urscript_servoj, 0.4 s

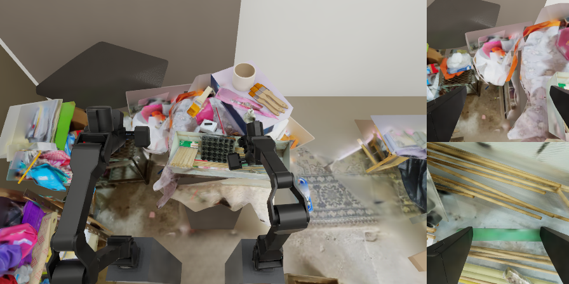R joints 5 99 63 -39 0 -6, 356 -195 -27, 27 3 -96, 20 -98 3, 68. L joints 0 71 73 -45 0 1, 352 236 190, 73 1 -68, 1 -100 -1, 86. Camera -82 -47 864, 51 0 -86, 2 -100 1
servoj([0.0926, 1.7216, 1.1046, -0.6810, -0.0004, -0.1067]) # right
rq_move(53) # right
servoj([0.0085, 1.2411, 1.2754, -0.7859, -0.0017, 0.0109]) # left
rq_move(0) # left

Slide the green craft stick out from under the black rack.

servoj([0.0835, 1.7599, 1.1543, -0.7537, -0.0073, -0.1621]) # right
rq_move(49) # right
